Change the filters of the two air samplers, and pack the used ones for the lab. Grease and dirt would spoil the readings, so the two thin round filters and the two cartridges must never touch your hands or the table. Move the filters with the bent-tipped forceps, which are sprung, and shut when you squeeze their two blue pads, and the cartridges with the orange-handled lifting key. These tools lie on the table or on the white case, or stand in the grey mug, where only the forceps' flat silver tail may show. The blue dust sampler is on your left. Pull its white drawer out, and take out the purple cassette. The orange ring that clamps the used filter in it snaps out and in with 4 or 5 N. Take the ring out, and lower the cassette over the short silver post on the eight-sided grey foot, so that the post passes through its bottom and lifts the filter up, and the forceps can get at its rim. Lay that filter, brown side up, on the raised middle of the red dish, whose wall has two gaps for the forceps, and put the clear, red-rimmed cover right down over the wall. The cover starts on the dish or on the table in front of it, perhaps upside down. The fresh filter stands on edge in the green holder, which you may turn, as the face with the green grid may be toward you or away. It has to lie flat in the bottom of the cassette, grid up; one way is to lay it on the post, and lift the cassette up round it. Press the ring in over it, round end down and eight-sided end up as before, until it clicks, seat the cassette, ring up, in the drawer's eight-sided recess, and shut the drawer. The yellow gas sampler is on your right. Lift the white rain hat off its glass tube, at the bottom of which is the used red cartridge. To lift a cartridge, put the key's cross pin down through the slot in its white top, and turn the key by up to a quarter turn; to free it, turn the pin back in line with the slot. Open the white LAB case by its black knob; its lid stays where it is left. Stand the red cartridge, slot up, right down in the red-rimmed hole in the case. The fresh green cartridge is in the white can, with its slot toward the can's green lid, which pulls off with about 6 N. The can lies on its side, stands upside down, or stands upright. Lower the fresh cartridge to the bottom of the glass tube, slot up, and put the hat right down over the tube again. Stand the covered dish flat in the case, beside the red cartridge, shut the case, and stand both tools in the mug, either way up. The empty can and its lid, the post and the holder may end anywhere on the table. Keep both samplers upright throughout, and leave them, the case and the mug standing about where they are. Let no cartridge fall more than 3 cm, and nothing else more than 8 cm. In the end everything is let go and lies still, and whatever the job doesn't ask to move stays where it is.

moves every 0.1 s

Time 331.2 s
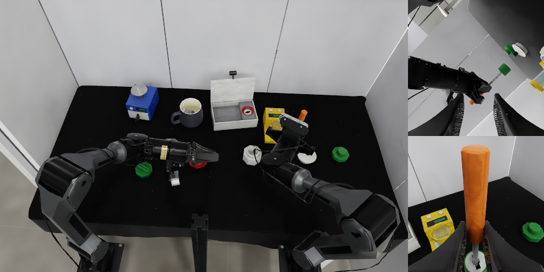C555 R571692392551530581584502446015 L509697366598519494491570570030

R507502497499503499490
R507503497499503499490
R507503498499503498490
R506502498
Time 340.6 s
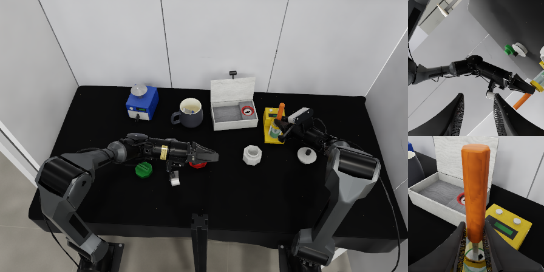C555 R563715418444530578581500558016 L509697366598519494491570570030

R502500502
R502500502
R502496502
R502492501
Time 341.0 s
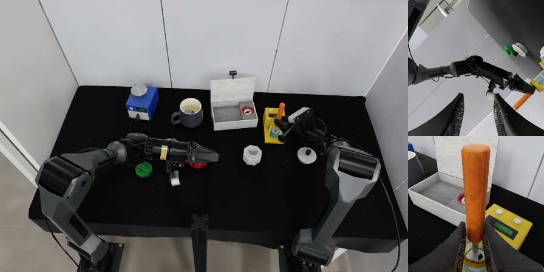C555 R563715418444530577581501559016 L509697366598519494491570570030

R502489501
R502486501
R502482501
R501479500
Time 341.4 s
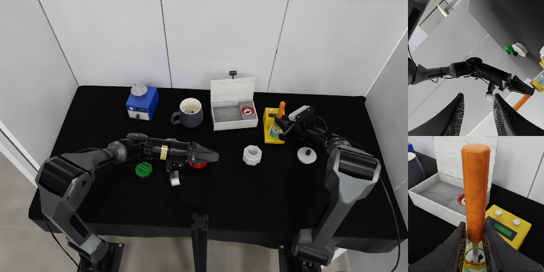C555 R564714419444531577581502558016 L509697366598519494491570570030

R501482500
R501487500
R501489500503501499490
R501489500503501499490
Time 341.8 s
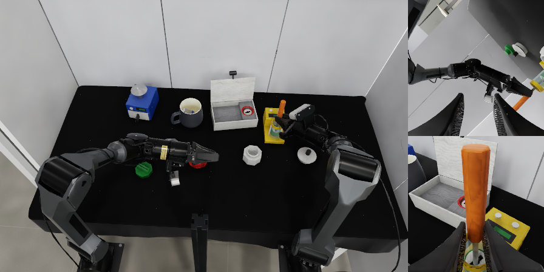C555 R564712419444531577581502558016 L509697366598519494491570570030

R501490500503501499490
R501490500
R501493500
R501497500
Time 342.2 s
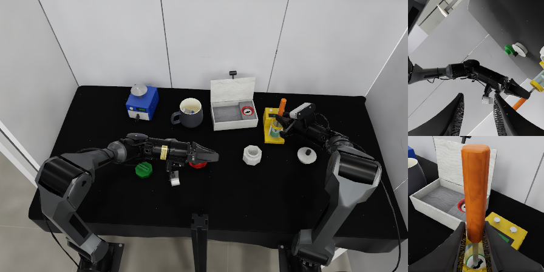C555 R564710418444530577581500558016 L509697366598519494491570570030

hold
hold
hold
hold
